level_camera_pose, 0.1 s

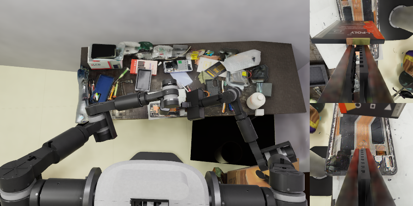R 114 1246 348, -71 71 0, -1 -1 100, 0. L 33 1155 350, -5 100 2, -11 1 -99, 4. Camera 1280, -1 96 29, 100 1 0
R529811337429571500499499600000 L508789337495600502489501401004

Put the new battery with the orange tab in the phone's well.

R529811337429571500500499600000 L509789335494600501496500400000
